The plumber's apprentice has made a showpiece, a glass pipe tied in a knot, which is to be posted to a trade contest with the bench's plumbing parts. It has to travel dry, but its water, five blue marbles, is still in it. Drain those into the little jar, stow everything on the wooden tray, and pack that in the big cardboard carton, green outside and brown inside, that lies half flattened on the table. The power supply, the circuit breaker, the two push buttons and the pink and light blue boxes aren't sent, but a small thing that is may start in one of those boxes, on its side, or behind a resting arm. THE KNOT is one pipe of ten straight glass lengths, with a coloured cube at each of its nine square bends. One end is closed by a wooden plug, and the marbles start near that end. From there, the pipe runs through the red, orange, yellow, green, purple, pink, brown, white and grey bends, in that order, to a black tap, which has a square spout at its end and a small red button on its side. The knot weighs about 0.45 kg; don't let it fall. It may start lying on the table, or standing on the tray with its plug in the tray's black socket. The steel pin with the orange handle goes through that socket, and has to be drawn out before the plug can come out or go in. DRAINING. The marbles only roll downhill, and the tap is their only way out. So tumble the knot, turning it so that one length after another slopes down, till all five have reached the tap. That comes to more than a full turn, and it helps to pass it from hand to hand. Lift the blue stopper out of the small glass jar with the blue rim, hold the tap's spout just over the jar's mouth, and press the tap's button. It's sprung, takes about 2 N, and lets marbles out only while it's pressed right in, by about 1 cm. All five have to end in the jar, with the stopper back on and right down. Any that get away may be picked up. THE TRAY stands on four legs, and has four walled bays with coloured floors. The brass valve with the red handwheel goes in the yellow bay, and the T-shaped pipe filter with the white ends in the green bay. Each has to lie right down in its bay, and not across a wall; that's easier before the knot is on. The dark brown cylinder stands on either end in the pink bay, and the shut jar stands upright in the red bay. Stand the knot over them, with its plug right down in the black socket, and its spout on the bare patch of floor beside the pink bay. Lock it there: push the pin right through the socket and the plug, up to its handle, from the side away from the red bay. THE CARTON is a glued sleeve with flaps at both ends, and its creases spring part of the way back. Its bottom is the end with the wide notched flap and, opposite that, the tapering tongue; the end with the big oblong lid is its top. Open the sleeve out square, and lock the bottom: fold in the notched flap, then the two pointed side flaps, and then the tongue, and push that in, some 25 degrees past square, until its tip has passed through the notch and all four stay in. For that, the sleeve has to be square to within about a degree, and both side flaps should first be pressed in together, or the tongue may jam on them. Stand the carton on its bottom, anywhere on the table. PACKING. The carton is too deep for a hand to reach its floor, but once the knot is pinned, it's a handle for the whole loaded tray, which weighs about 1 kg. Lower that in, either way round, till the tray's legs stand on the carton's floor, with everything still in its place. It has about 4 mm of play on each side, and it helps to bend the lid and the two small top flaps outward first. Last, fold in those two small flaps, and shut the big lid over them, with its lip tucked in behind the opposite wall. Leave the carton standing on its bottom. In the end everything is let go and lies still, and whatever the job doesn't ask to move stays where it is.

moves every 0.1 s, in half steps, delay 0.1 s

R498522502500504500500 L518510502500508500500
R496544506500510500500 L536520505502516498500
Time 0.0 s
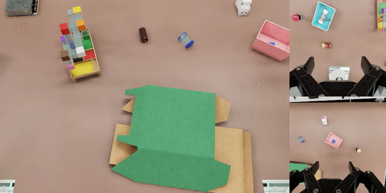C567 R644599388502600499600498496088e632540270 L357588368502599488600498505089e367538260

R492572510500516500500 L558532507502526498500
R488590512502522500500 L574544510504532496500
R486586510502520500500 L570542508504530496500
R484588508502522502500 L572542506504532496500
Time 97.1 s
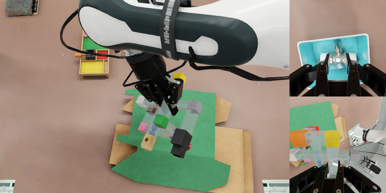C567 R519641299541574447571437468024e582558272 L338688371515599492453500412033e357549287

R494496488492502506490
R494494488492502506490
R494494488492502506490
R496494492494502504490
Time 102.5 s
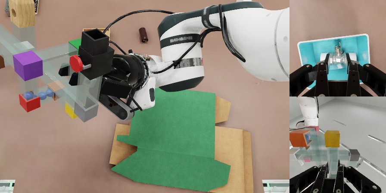C567 R471578294452423458571494430024e587559282 L338688371515599492453500412033e357549287

R482448494505540538490
R482446492509542536490
R484444490511542536490
R486442490515542536490
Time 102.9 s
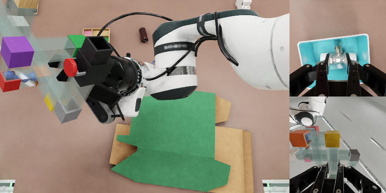C567 R470571293457417464553509416024e585559280 L338688371515599492453500412033e357549287

R488440488517542534490
R490442486519542532490
R492444484519542532490
R496446484523540531490
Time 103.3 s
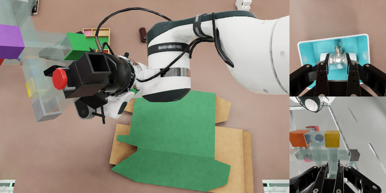C567 R469564290464414465530525408024e584559278 L338688371515599492453500412033e357549287

R498450482525540529490
R502456484529538527490
R504460484531538527490
R502474486524526519490
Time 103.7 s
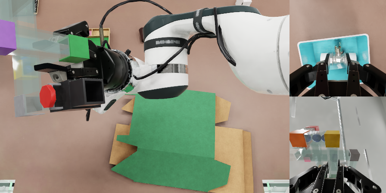C567 R471557289468414461506539408024e585558276 L338688371515599492453500412033e357549287

R496486486516514510490
R492496488510504504490
R490502488508498500490
R490504488506496500490
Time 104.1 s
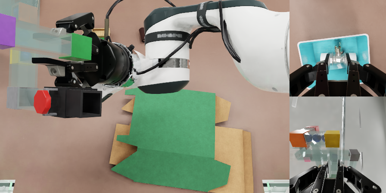C567 R472555289469414460497543410024e585557276 L338688371515599492453500412033e357549287

R490504488506496500490
R490504490
R490504494
R490504500
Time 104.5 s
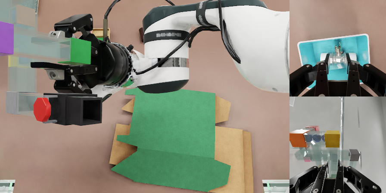C567 R471555287470415457499546411024e585557275 L338688371515599492453500412033e357549287

R492506504
R492508506
R494506504
R498504502
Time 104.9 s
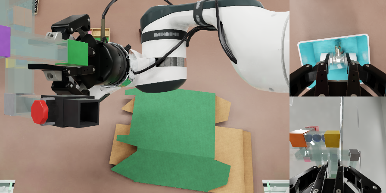C567 R470556287470415457499546411024e584558276 L338688371515599492453500412033e357549287

hold
R502496500
R502496500
R502496498
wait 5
R508492494510512504490
R512486490522522512490
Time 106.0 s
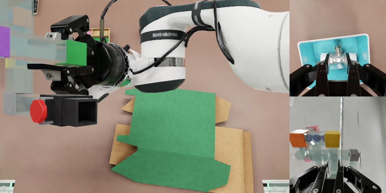C567 R470556287470415456498546411024e584558276 L338688371515599492453500412033e357549287

R518484488532532517490
R520482488538534517490
R520484490542534517490
R518488492544534515490
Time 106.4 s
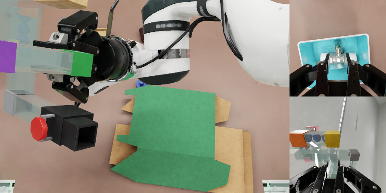C567 R473555285470421447480560423024e586556275 L338688371515599492453500412033e357549287

R514492494546534513490
R512496494546532513490
R508498496546532509490
R506500498546530509490
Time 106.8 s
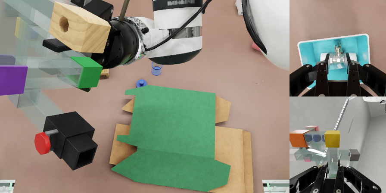C567 R475554285465433434464574444024e590553274 L338688371515599492453500412033e357549287

R504502502546530505490
R502504504548528503490
R500506508548528501490
R498506510548526499490
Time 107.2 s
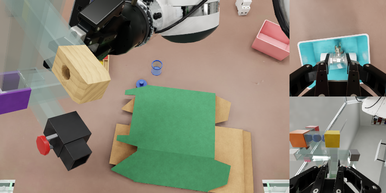C567 R476556285456451425456585470024e595549272 L338688371515599492453500412033e357549287

R496506512548526497490
R494508512548524497490
R492508514548524493490
R492508516546524491490
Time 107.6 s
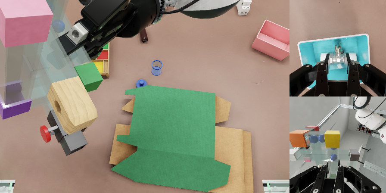C567 R475558288445473421456590500024e601546269 L338688371515599492453500412033e357549287

R492508520546524489490
R494508520544524489490
R494508522544522487490
R493508524542522485490
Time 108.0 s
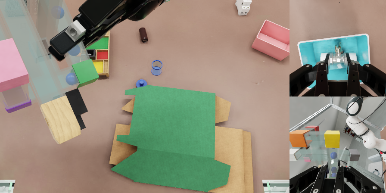C567 R474560292434497425464589529024e607542265 L338688371515599492453500412033e357549287

R493506526542522481490
R493504528540524479490
R495502528539524477490
R497500526535526475490
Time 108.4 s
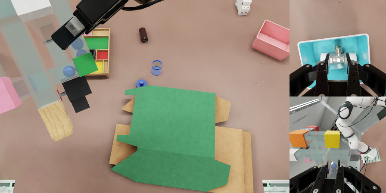C567 R473563297426523437477580555024e613540261 L338688371515599492453500412033e357549287

R497498524531526473490
R498498522529528471490
R500498520527530469490
R500498520527530469490
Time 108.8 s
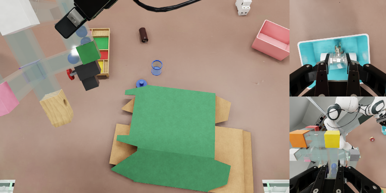C567 R474564303423546455497568573024e618538257 L338688371515599492453500412033e357549287

R504500518525532469490
R506500516523532468490
R508504514521534466490
R510508510519536466490
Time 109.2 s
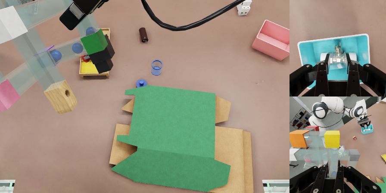C567 R476564307428565476520553583024e621537254 L338688371515599492453500412033e357549287

R512512508517538466490
R514516504517538466490
R520524500513540466490
R524528501511542466490
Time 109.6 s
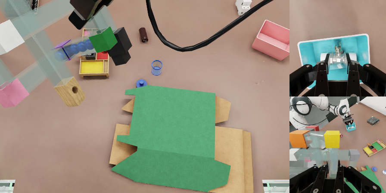C567 R479566308438579498543536583024e623537251 L338688371515599492453500412033e357549287

R530536499509544466490
R538542497507544464490
R546548493503546464490
R550550493503548464490
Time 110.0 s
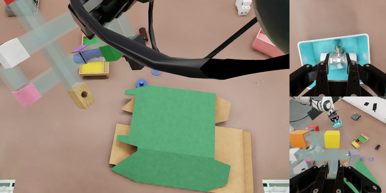C567 R484572307454588514564521574024e623537250 L338688371515599492453500412033e357549287

R554552491501550464490
R556554491499550464490
R552554489497548466490
R544550493497544470490
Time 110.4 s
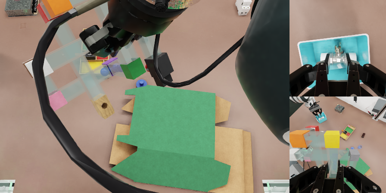C567 R494579304475594524582507557024e622537248 L338688371515599492453500412033e357549287

R532544497497538476490
R516532504498528484490
R512528506498524486490
R512524506498522486490
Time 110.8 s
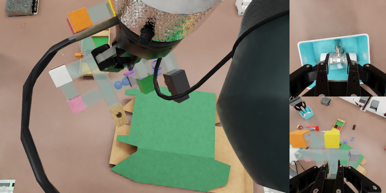C567 R498584302487596526589500545024e620537248 L338688371515599492453500412033e357549287

R514522502496520486490
R512520502496520488490
R510520502496518488490
R510520504498518488490
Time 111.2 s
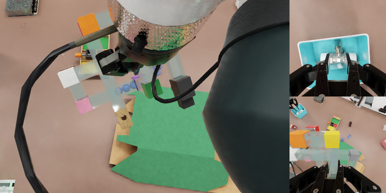C567 R501586301493597525592497539024e619537249 L338688371515599492453500412033e357549287

R510520502498518488490
R508518502498516490490
R504514504498512492490
R500510508500508494490
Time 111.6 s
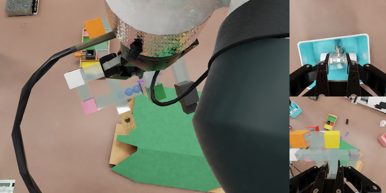C567 R503588300497597525594494534024e618537249 L338688371515599492453500412033e357549287

R498508508500508494490
R498508508500508494490
R498508508500506494490
R496508508498506496490
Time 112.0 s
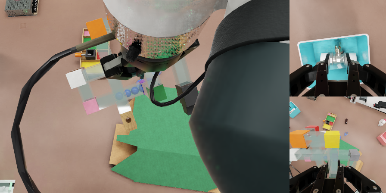C567 R503588300499597525594493533024e617538249 L338688371515599492453500412033e357549287

R496506506
R498502504
hold
R502496496
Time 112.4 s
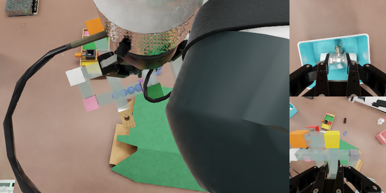C567 R502589302501597524595492531024e615538250 L338688371515599492453500412032e357549287

R502496496
R502498496
R504500498
R504502498
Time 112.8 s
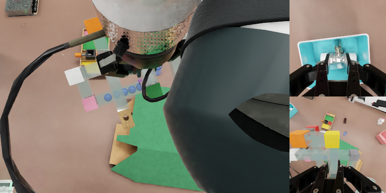C567 R502588301500597524595492531024e615538250 L338688371515599492453500412032e357549287

R504502498
R504502498
R504502498
R504502498
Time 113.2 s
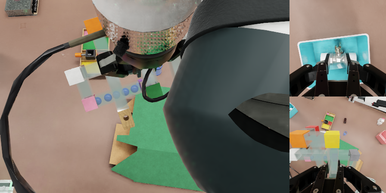C567 R502588301500597524595492531024e615538250 L338688371515599492453500412032e357549287

R504502498
R504502498
R504502498
R504500498
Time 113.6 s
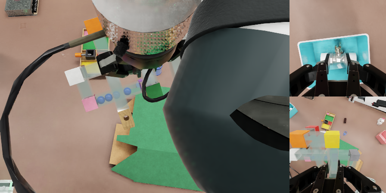C567 R502589301501597524595492531024e615538250 L338688371515599492453500412032e357549287

hold
hold
hold
hold
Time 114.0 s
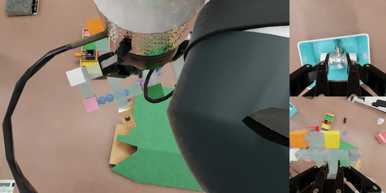C567 R503588301501597524595492531024e615538250 L338688371515599492453500412032e357549287

hold
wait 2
R516518490496512492490
R534534479494526482490
R553548467489538474490
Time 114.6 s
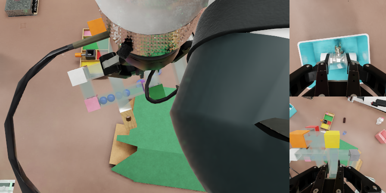C567 R505590300504597523596490526024e615538250 L338688371515599492453500412032e357549287

R555554457487544470490
R549556453483544470490
R543556451481544470490
R539550451479544472490
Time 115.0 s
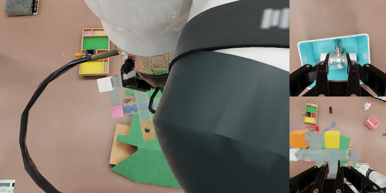C567 R516598294522597514597477506024e613538251 L338688371515599492453500412032e357549287

R537544451477546471490
R533538453473546473490
R531532457471546473490
R525526459469544475490
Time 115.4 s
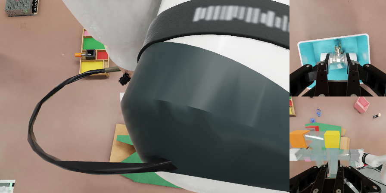C567 R523605286535594496593465487024e610539253 L338688371515599492453500412032e357549287

R521522460467544475490
R513518458465542475490
R509514458462542477490
R503508460460542479490
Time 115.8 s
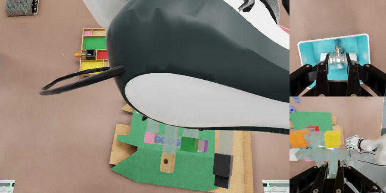C567 R527609280540587473584453474024e607541257 L338688371515599492453500412032e357549287

R499504462458540481490
R493498466456540483490
R489496468456538483490
R483492470454536485490
